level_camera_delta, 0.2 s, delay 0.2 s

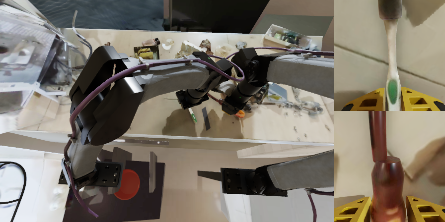R 252 522 232, 0 100 -1, 63 0 77, 32. L 83 520 247, -7 99 15, 93 1 36, 11. Camera 540, 0 93 38, 100 0 0

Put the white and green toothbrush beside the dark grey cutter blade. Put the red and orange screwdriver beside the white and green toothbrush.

R500500500500500500493 L505503496500501500518
